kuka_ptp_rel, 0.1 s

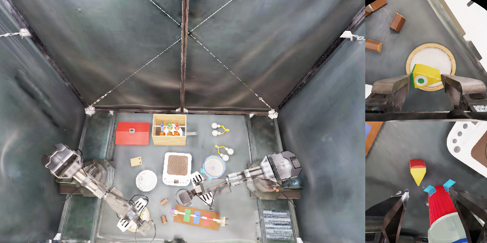R joints 14 8 14 -8 70 -12, -58 -102 116, 15 -1 -99, 87 48 12, 55. L joints -35 -2 30 -2 56 3, -194 208 96, -8 -6 -99, -78 62 3, 51. Camera -226 7 1233, 43 -1 -90, 2 -100 2

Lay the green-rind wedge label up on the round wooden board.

R: PTP_REL {A1 -0.39, A2 0.32, A3 0.00, A4 0.43, A5 0.15, A6 -0.53}
R: GRIP(55.3)
L: PTP_REL {A1 -0.28, A2 0.47, A3 -0.16, A4 -0.09, A5 0.14, A6 -0.26}
L: GRIP(36.7)
